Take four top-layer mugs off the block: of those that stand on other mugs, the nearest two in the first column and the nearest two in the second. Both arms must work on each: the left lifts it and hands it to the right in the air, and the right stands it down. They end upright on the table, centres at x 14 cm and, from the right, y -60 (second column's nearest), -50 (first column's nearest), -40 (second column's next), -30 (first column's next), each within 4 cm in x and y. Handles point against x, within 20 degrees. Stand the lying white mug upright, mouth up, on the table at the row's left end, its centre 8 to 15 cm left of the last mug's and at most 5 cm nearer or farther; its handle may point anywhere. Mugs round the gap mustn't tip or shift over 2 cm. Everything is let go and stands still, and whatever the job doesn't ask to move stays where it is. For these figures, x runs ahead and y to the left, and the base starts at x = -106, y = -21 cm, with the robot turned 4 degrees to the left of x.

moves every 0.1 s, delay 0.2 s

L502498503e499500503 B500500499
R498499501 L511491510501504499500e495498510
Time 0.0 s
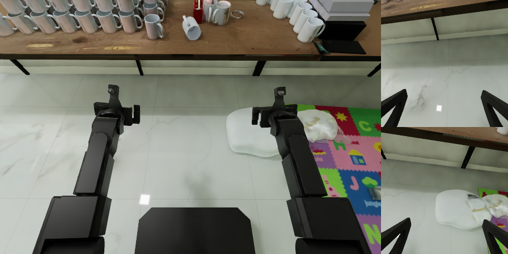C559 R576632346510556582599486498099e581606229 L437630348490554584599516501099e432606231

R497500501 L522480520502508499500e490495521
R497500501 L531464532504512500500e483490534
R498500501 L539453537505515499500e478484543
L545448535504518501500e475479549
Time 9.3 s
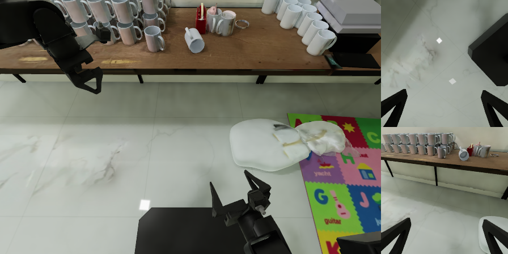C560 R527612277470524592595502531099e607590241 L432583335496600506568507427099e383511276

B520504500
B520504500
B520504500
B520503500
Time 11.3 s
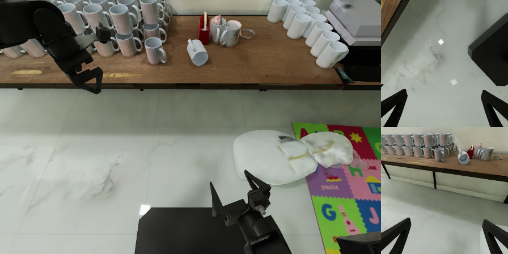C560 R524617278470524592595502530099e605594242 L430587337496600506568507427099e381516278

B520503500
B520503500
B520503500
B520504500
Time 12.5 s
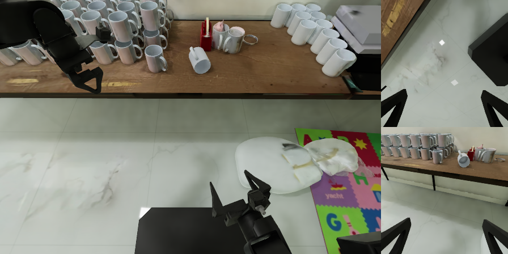C559 R526618277470524592595502531099e607596241 L431589335496600506568507427099e382517276

B521504500
B521504500
B521504500
B520504500
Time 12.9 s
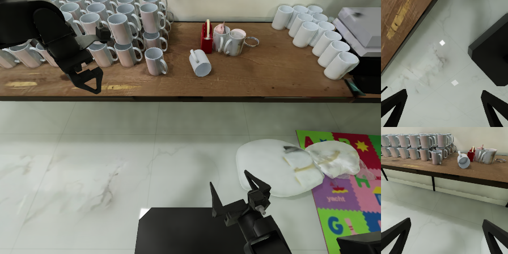C560 R528614279469524592595502532099e609591244 L432584336496600506569507428099e384513277

B520504500
B520504500
B520503500
B520503500
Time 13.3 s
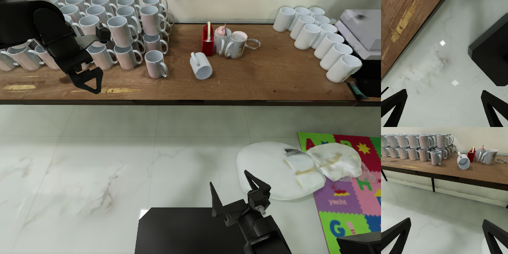C560 R531613281469524592595502532099e612590247 L435583338496600506569507428099e387512279

B520503500
B520504500
B520504500
B520504500
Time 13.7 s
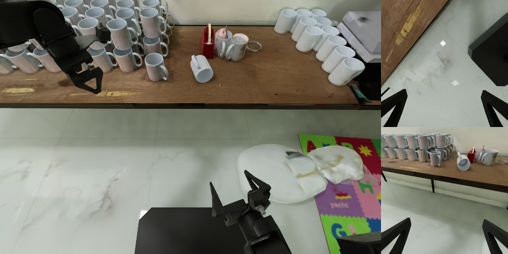C560 R530617278470524592595502531099e611595242 L435588336496600506568507427099e386516277

B520504500
B520504500
B520503500
B520503500
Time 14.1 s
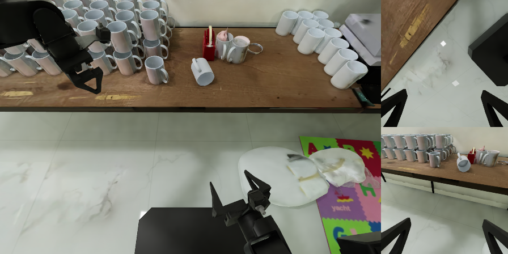C560 R528620278469524592595502531099e608597243 L433590336496600506568507427099e384519277

B520503500
B520504500
B520504500
B520504500
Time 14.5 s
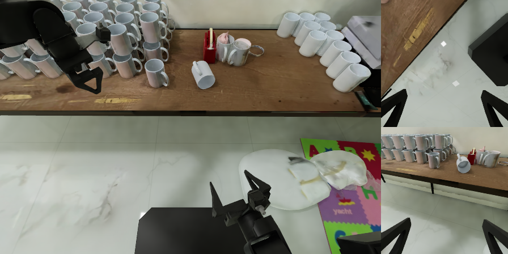C560 R524616278469524592595502531099e605593243 L429586336496600506568507427099e381515277

B520504500
B520504500
B520504500
B520503500
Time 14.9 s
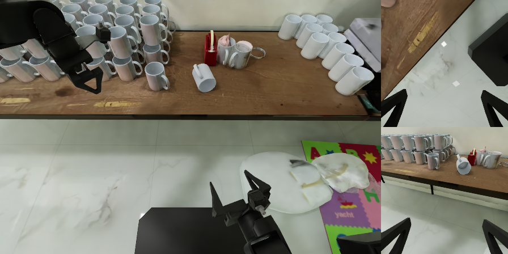C560 R528615278470524592595502531099e609592242 L433585336496600506568507427099e385514277

B521503500
B521503500
B521504500
B520504500
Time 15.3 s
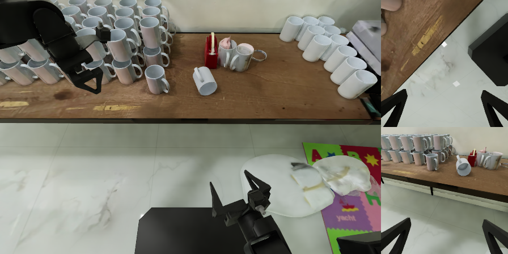C560 R525616279469524592595502532099e606593244 L430586336496600506569507428099e381515276

B520504500
B520504500
B520504500
B520504500
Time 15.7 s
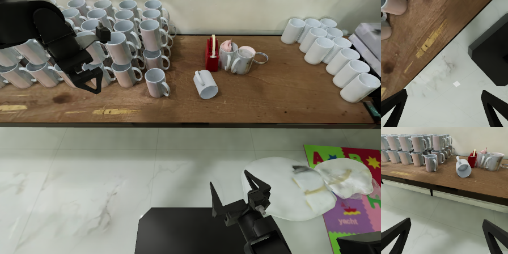C560 R525616282469524592595502531099e606593247 L430586340496600506568507427099e382515281

B520504500
B520503500
B520503500
B520503500
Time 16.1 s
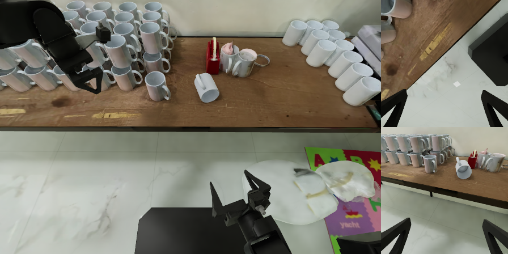C560 R524615281468524591594502533099e606592247 L428585337496600506570507429099e381514277

B520504500
B520504500
B520504500
B520504500
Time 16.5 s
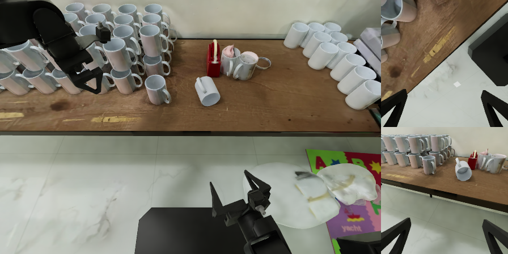C560 R526615276469524592595502531099e607593241 L431586334496600506568507427099e383515275

B520504500
B520504500
B520503500
B520503500
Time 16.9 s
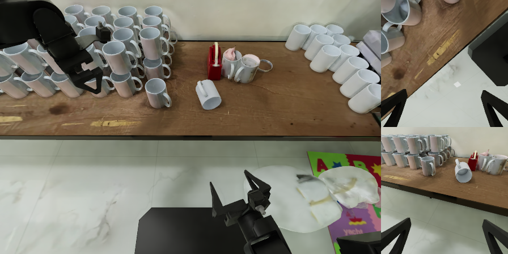C561 R526617277470524592595502531099e607594241 L431587335496600506568507427099e383516276

B521503500
B521504500
B520504500
B520504500
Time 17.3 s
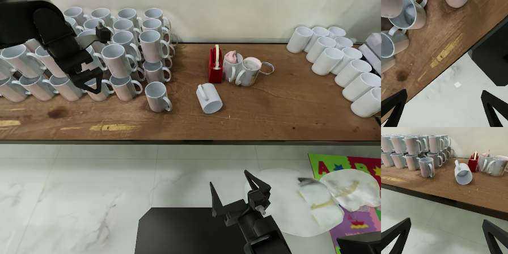C560 R527615280469524592595502532099e608592245 L431585337496600506569507428099e383514278

B520504500
B520504500
B520504500
B520503500
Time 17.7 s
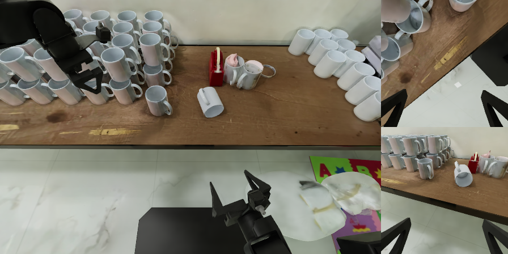C561 R527615279469524592595502532099e608592244 L431585336496600506569507428099e383514276

B520503500
B520503500
B520504500
B520504500
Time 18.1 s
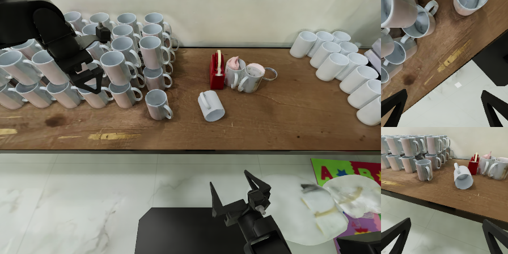C560 R524616280469524592595502531099e605593244 L429586337496600506568507427099e381515278

B520504500
B520504500
B520504500
B520504500
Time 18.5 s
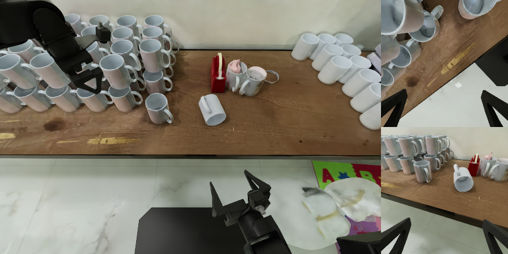C560 R521617278469524592595502531099e602595243 L426588335496600506568507427099e378516276

B520503500
B521503500
B521503500
B521504500
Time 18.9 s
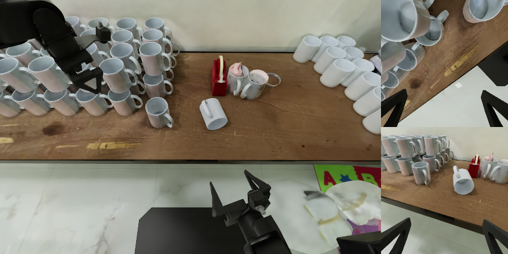C560 R527619280471524592595502530099e607596244 L433589339496600506567507426099e383518281

B520504500
B520504500
B520504500
B520504500
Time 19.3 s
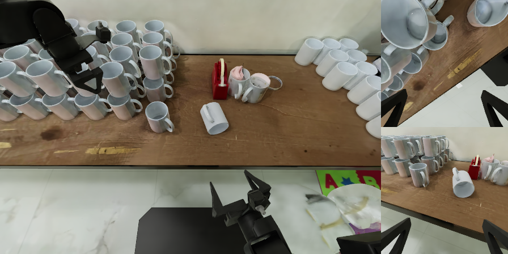C561 R526617278467524591594502533099e608594245 L430587333496600506570507429099e383516273

B520504500
B520503500
B520503500
B520503500
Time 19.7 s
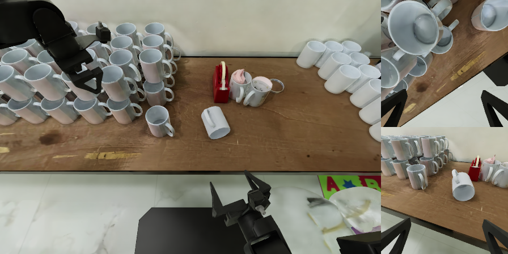C559 R526615281469524592595502532099e607593246 L430586338496600506569507428099e382514279

B520504500
B520504500
B520504500
B520504500
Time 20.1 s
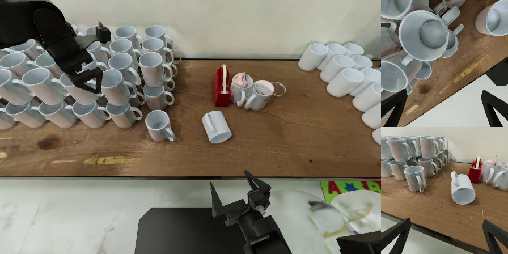C560 R525614281469524592595502531099e606591245 L430584339496600506568507427099e382513280

B520504500
B521504500
B521503500
B521503500
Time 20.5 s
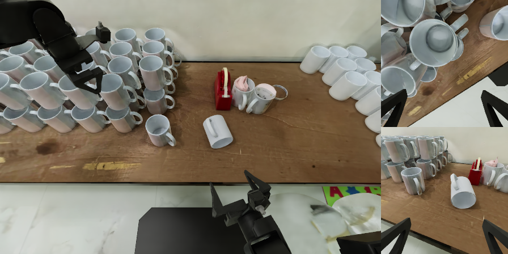C560 R523618277469524592595502532099e604596242 L427589334496600506569507428099e379517275

B520503500
B520504500
B520504500
B520504500
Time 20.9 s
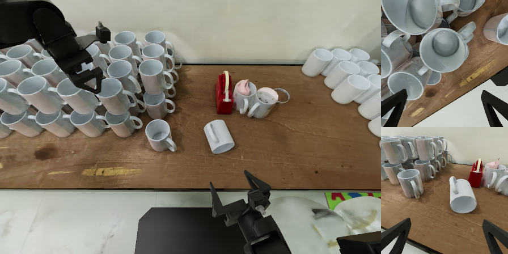C560 R526615281469524592595502531099e607592245 L431585338496600506568507427099e382514279

B520504500
B520504500
B520504500
B520503500
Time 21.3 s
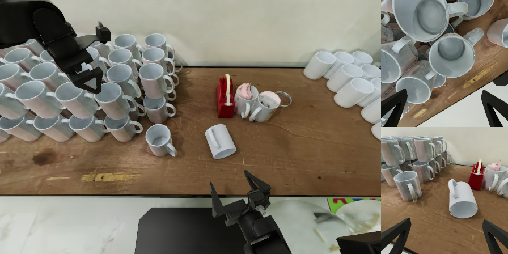C560 R523612280468524592595502532099e605589246 L428582337496600506569507428099e380511277

B520503500
B520503500
B520504500
B520504500
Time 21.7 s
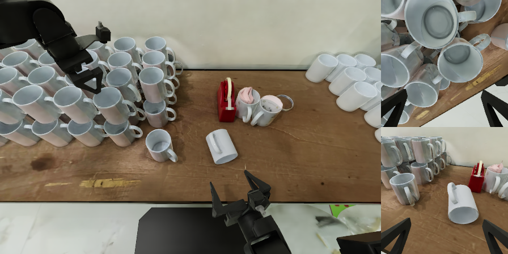C560 R525613280469524592595502532099e606590245 L429583337496600506569507428099e381512278

B520504500
B515503500
B511502500
B506501500
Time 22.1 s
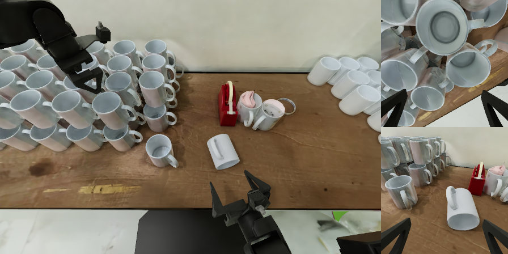C560 R524617283469524592595502531099e605595247 L429588340496600506568507427099e380516281

hold
hold
hold
hold
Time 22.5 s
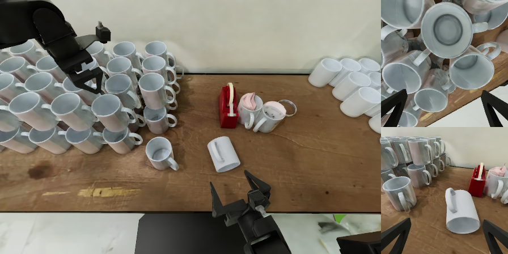C560 R524617282469524592595502531099e605595247 L429588339496600506568507427099e380516280

R499507502500500500460
R499514504500499500460
R501523507500500499466
R503531505499500498486e503502484
R504535504e501503484
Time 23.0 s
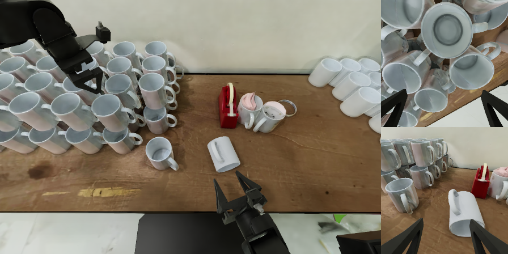C560 R522619283466522591594504534058e605595246 L429588339496600506568507427099e380516280

R505536505499501497500
R502534508
R502532508499500498500
R497526509
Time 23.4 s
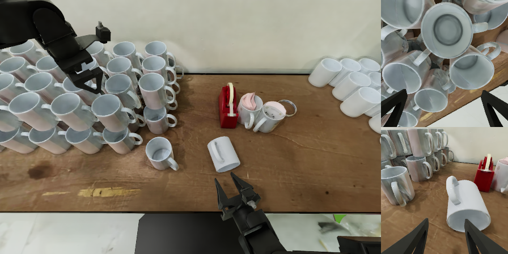C560 R523630286465523591594502535049e606595242 L429588339496600506568507427099e380516280

R497521512
R495514516
R494509520
R494504524
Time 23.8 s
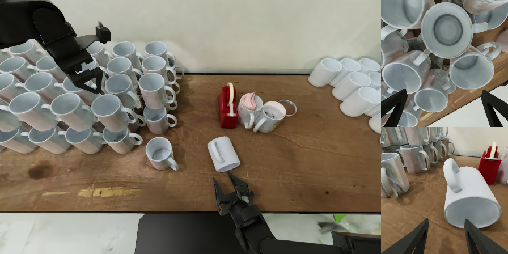C560 R522640289465525590593502536049e604596243 L429588339496600506568507427099e380516280

R494503524
R495504517
R496503514
R497502509500500499460
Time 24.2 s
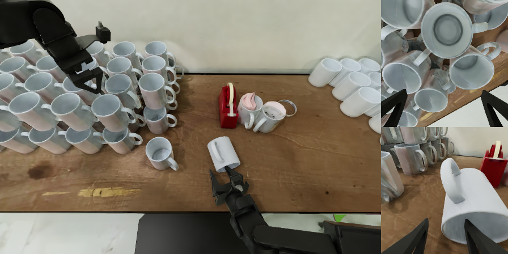C560 R521641296465525590593502535049e602597247 L429588339496600506568507427099e380516280

R498501506501500500460
R498501503501500500465
R499502502500500499486
R499502502500500500494
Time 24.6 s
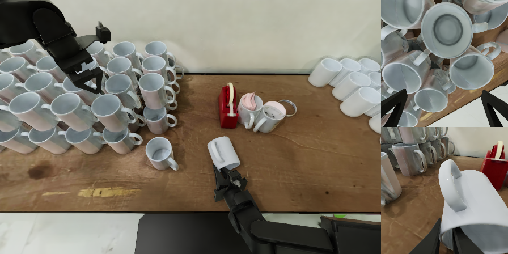C560 R520641298465525590593502536011e601597248 L429588339496600506568507427099e380516280

R499502502500501500494
R500502502500501499494
R499497502
R500492501
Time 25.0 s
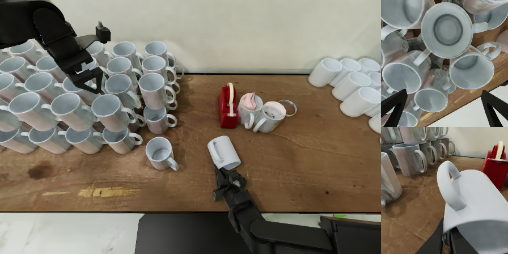C560 R520641298465524591593502536007e601597248 L429588339496600506568507427099e380516280

R502486499498498498494
R504483498496496497494
R506479497494493495494
R511477498493492492494
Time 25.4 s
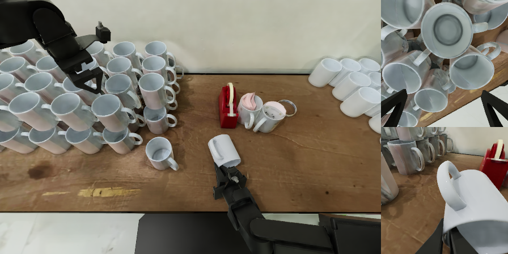C560 R520640299466530589593500535007e602596251 L429588339496600506568507427099e380516280

R511475499492491491494
R510475498492490491494
R508475498491490492494
R509477498491490491494
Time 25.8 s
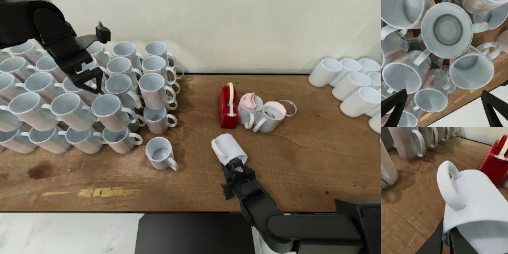C560 R526636297464552577588491547007e609585262 L429588339496600506568507427099e380516280

R509478499491490491494
R510480499491490492494
R510482499491491492494
R512484499490491490494
